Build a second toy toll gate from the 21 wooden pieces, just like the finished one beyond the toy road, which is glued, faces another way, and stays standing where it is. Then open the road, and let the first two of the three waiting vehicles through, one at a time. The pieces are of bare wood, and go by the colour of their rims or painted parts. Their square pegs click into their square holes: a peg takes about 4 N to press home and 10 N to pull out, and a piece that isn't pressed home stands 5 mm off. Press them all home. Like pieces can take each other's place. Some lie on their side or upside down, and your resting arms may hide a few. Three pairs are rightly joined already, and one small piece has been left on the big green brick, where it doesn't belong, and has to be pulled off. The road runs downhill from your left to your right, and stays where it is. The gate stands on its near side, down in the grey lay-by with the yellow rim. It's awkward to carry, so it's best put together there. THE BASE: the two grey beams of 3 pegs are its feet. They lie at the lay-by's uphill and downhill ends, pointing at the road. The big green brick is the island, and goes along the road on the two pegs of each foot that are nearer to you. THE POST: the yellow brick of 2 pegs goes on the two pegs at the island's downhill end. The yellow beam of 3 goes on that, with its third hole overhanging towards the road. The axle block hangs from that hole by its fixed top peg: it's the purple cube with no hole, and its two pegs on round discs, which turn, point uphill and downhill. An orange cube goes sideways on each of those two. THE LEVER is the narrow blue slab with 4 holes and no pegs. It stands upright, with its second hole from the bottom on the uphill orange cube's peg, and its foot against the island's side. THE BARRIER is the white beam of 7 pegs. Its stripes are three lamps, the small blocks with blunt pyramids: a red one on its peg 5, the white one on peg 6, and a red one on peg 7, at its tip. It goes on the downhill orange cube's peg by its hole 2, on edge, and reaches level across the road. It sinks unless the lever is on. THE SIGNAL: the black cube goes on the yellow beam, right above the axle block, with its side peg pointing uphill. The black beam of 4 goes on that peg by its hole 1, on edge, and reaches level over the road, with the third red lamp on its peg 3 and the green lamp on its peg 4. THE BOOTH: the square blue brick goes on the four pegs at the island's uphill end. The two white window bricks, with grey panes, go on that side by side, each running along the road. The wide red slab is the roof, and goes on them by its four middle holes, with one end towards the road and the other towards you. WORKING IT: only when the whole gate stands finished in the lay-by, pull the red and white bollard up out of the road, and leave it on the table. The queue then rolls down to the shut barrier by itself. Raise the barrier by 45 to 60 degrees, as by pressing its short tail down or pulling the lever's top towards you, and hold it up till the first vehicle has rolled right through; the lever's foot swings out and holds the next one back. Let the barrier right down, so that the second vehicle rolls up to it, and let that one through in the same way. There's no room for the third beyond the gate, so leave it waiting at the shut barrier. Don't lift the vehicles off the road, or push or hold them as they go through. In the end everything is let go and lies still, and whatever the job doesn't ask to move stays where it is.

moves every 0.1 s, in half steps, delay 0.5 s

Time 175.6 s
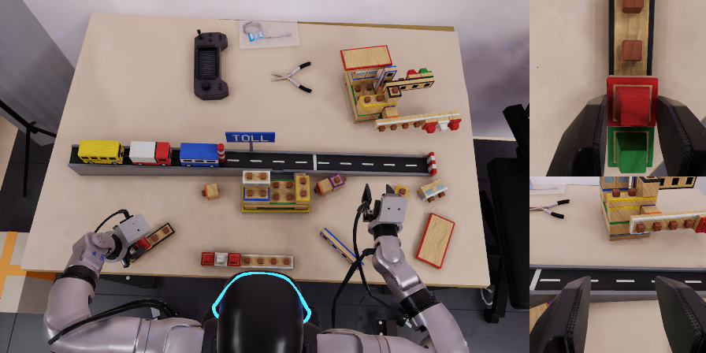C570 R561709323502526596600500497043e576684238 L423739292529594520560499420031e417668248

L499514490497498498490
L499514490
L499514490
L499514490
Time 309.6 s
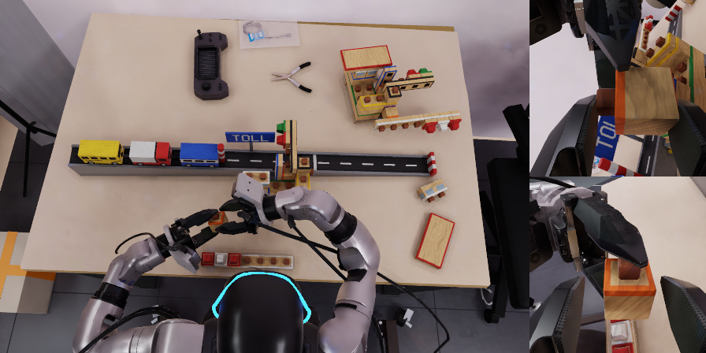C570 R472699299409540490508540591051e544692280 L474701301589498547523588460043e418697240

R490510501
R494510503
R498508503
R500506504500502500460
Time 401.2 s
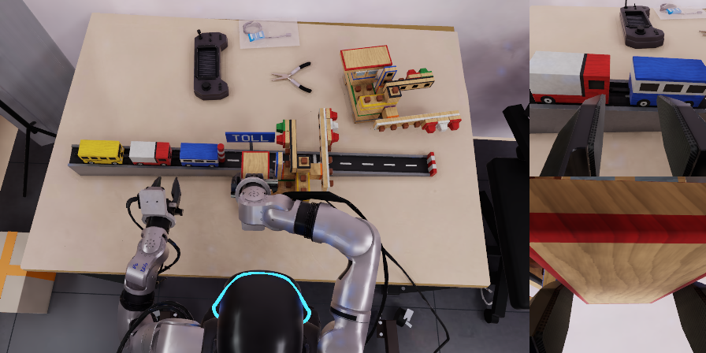C570 R491705326500576565400500500063e535662283 L442710327503526597600500497035e430715244

R505512496
R506514497
R504516500
R504514500
R504510500
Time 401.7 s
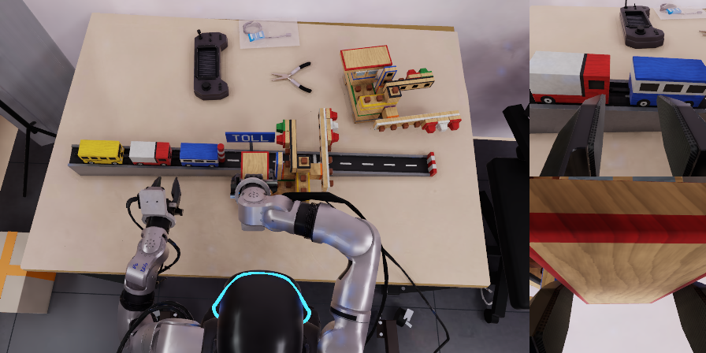C570 R491705326500576565400500500063e535662283 L442710327503526597600500497035e430715244

R503506499
R501508498
R501508498
R501508498
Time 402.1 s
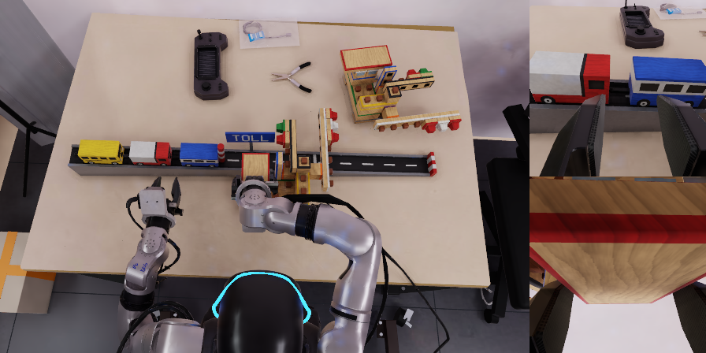C570 R492707326500575566400500500063e536663283 L442710327503526597600500497035e430715244

R501504498
hold
hold
hold
R500502500
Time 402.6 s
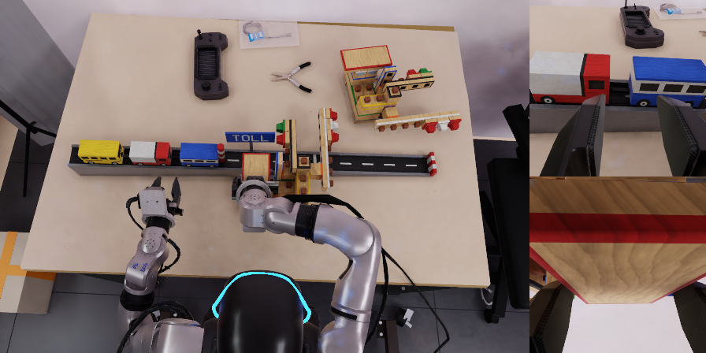C570 R492707326500576565400500500063e536663283 L442710327503526597600500497035e430715244

R500504500
R500506500
R500508500
R499508502
R499510502
R499512502
R500514500
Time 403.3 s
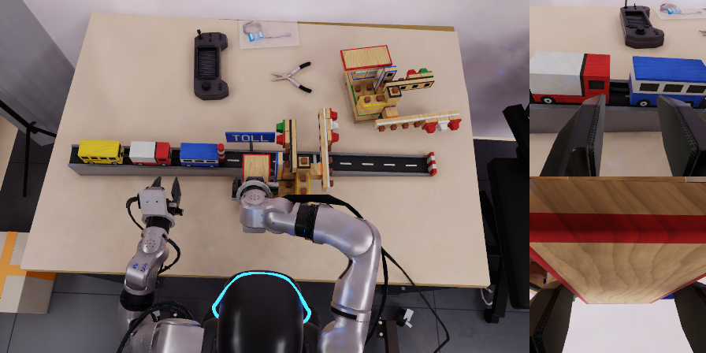C570 R492708326501576565400500500063e536664283 L442710327503526597600500497035e430715244

R500510500
R500506500
R500506500
R500504500
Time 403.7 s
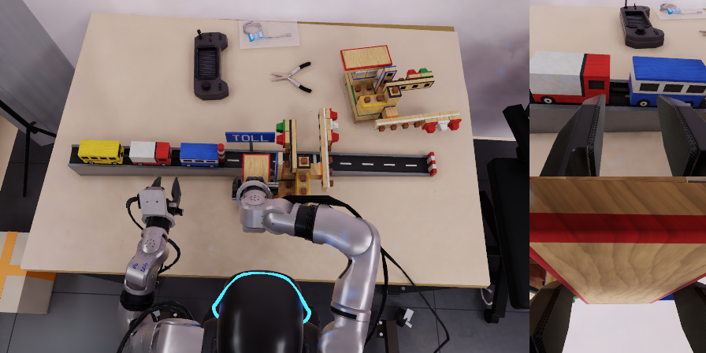C570 R492709326500575566400500500063e535664283 L442710327503526597600500497035e430715244

R500504500
R501504498
R501504498
R501504498
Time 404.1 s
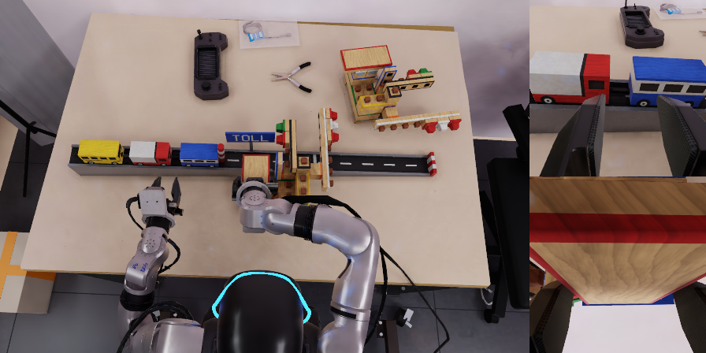C570 R492710326500576565400500500063e535665283 L442710327503526597600500497035e430715244

R504518493494498499490
R504528489490498497490
R505530487490498497490
R506536485488496493490
R506542481486496492490
R506544481485496494490
R507546479485498494490
R508548477483496493490
R509548475483496490490
R509552473482496492490
R510552474483496490490
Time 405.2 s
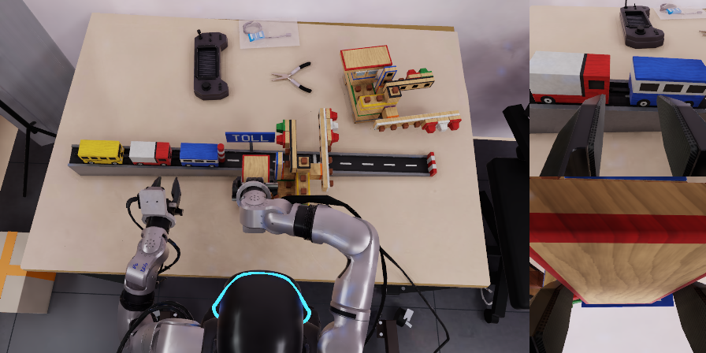C570 R492711326500576565400500500063e535665283 L442710327503526597600500497035e430715244

R509550473483496490490
R510548474483496490490
R510548474483496490490
R509550473483496490490
R510550474483496490490
R510548474483496490490
R509550473482496492490
R509550473482496492490
R505534482488498493490
R503520490493498496490
R501506498498500499490
R498492503503502502490
R498496503503500502519
R499498502502500501519
R500498500500500500516
R500494500
R500496500
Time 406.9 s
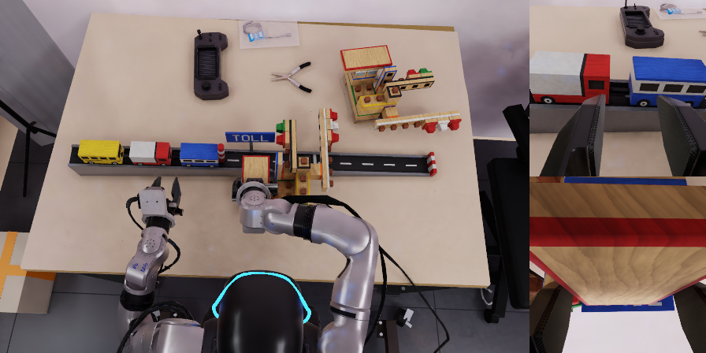C570 R492711326500576565400500500063e535666284 L442710327503526597600500497035e430715244

R497494501
R499494502
R497494501
hold
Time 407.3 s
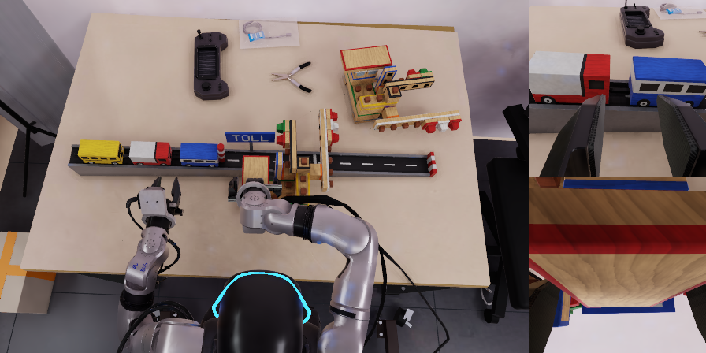C570 R492712326500576565400500500081e535666284 L442710327503526597600500497035e430715244

hold
hold
hold
hold
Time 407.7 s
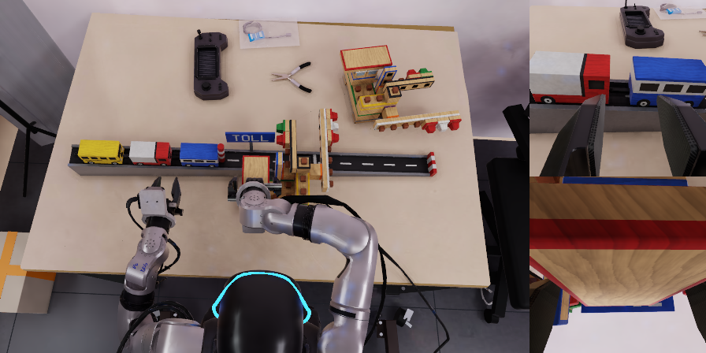C570 R492712326500576565400500500081e535666284 L442710327503526597600500497035e430715244

R508482491498500503500 L525502517492506502505
R516466479497500505500 L551502532485512505505
R517456471496498507500 L568508539480514507500
R504470465489496515500 L569518537476514509500
R496482463484494521500 L569520540474516508500
R493490464482494524500 L570522538474516508500
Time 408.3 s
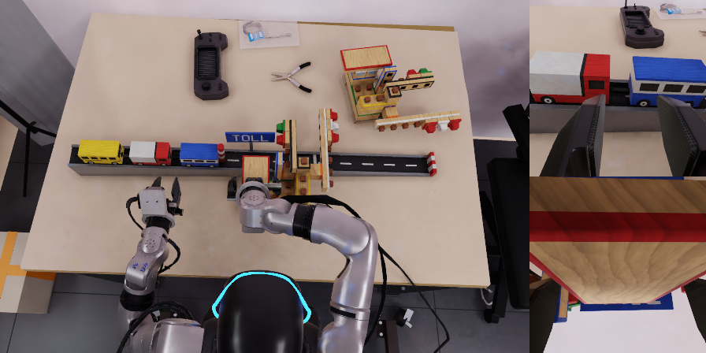C570 R492710326500576565400499501081e536665283 L443709328504525597600501496037e431714248

R489494466482496524500 L570522538474516508500
R486496469482496524500 L570518538473516510500
R486496471481496526500 L569516540473516510500
R486496469478498531500 L544516523483510506500
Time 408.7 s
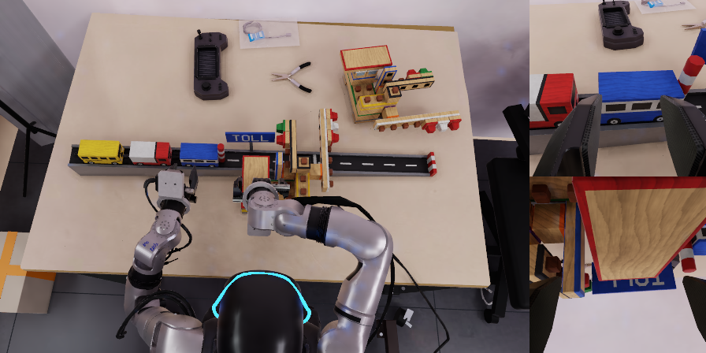C570 R495703322494579562400492501081e541662281 L455708336511535593599504487040e434712261

R482496467476498534500 L518516508491504504500
R479494467474498538500 L504508500
R479492472475500539500 L505500503
R479490472475502539500 L505498503
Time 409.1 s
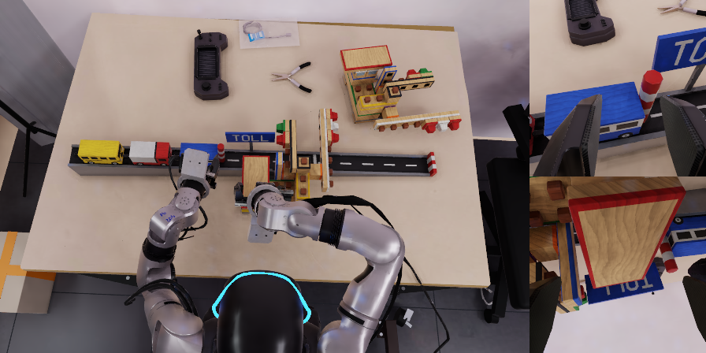C570 R493702317481583553403477501081e546662279 L467709343518547586597506476040e440707272

R480486475475502539500 L505496503e492492502
R482482478474504541500 L503494502e490490501
R483480481476504542500 L504496500
R486478485477506540500 L504496500
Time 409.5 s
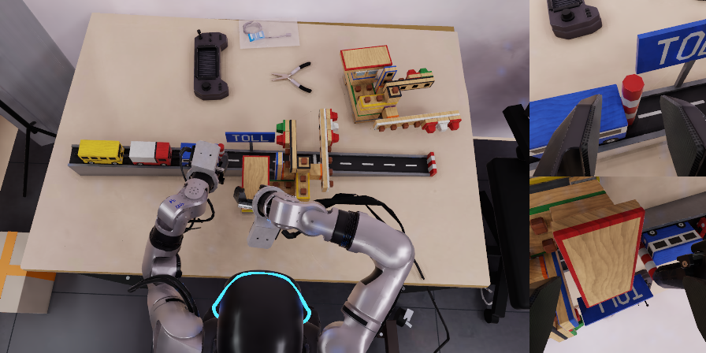C570 R491701313464583541410458506081e551664278 L469712344518551584597507475040e442705275

R486476488477508540500
R487474490477508540500
R491472492477510540500
R493470496479510541500
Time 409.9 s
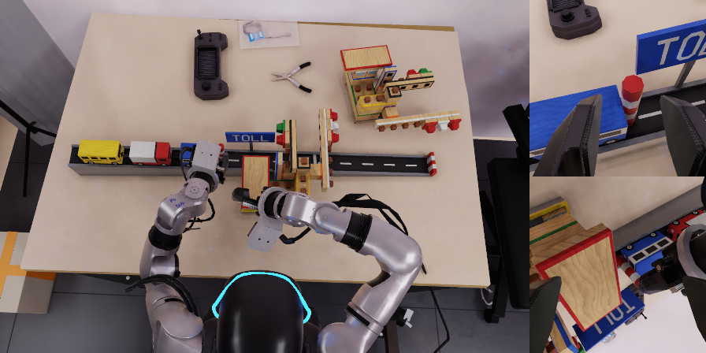C570 R488698309446578531422439516081e555667276 L470712344519551584596507474040e441704276

R496470500479512541500
R500470504479514541500
R503470506480516539500
R510470510478516538500
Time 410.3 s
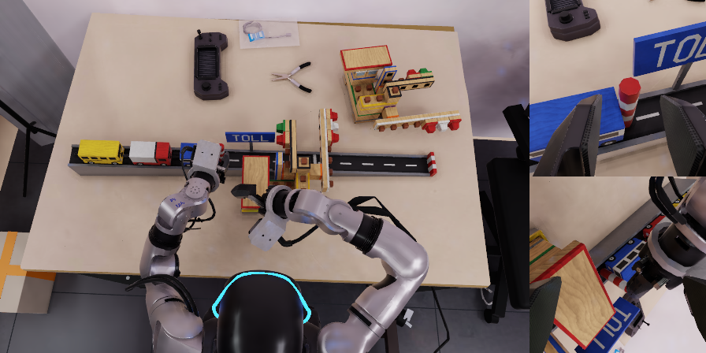C570 R487694308430567525439426528081e559670274 L470711344519551584596507474040e441704276

R512470511478516538500e517526487
R515470513480518539500e516528484
R520470518481520537500
R526470519484520537500
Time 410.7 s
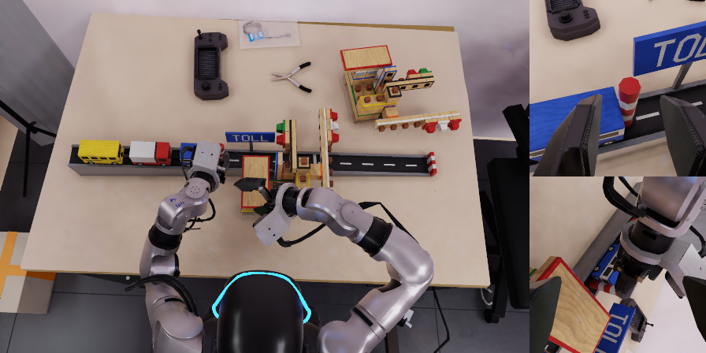C570 R487689309419552525460418542081e562673271 L470711344519551584596507474040e441704276

R528474519481520537500
R535478520481522537500
R538478522482524536500
R543482522482524536500
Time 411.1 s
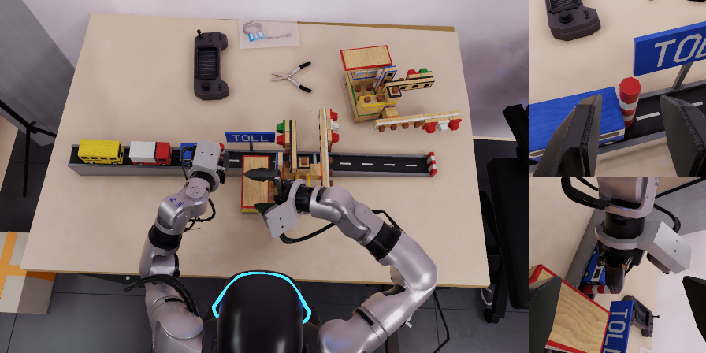C570 R490685312412537530484419556081e565676269 L470711344519551584596507474040e441704276

R544484523482524536500 Le491494499
R549488523481526533500 Le491494499
R553490524481528533500
R557494521482528531500
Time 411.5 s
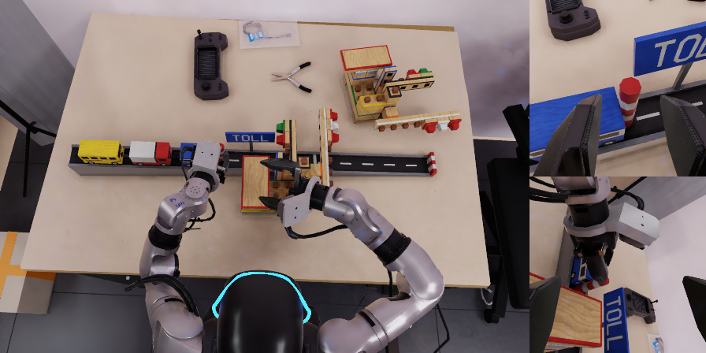C570 R497682316411522539509425565081e568678265 L470711344519551584596507474040e441704276

R560498520482528531500
R563500518483530529500
R566502517483530529500
R568506514481530528500
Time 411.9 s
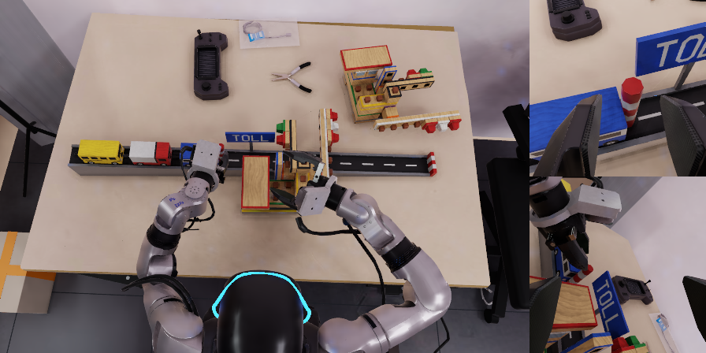C570 R506680321415511552534436569081e571679260 L470711344519551584596507474040e440703276

R570510510482530527500
R574514508482534527500
R573516505483534525500
R573520501483534525500
